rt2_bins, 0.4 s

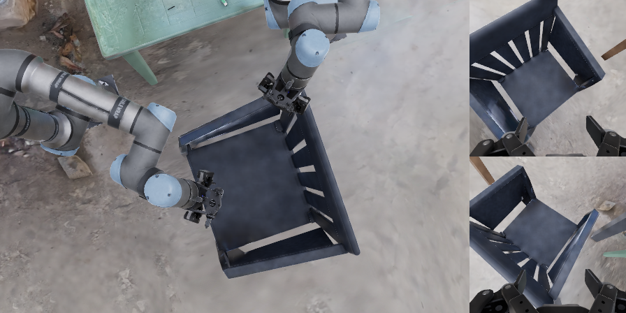R -266 -154 294, -24 31 -92, 79 61 0, 88. L -457 130 299, -20 -22 -95, -80 60 4, 87. Camera -410 -5 1597, 3 2 -100, -33 -94 -3

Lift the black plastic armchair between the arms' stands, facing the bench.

0 140 150 84 125 126 100 0 58 98 86 141 121 155 1
